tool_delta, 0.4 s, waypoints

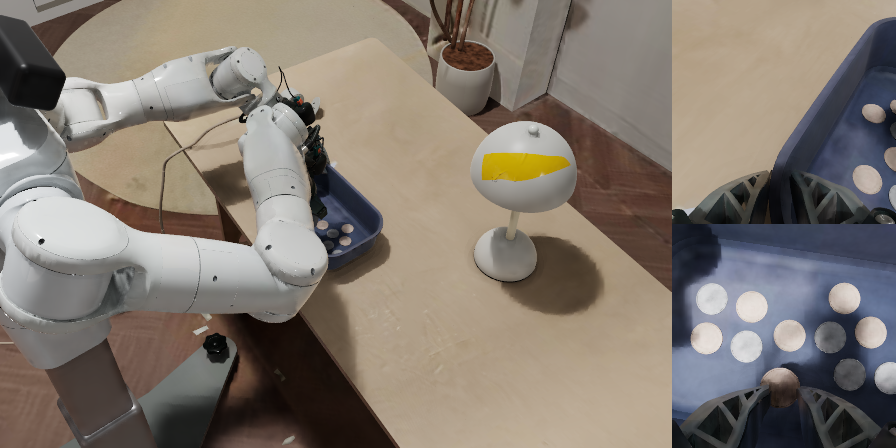R -58 1050 968, 18 97 17, 70 -1 -71, 23. L -28 1039 1101, 65 71 -28, -36 -4 -93, 11. Camera 1086, 0 74 67, 100 0 0

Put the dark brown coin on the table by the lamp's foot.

R526545460500502503493 L500500500500500500493
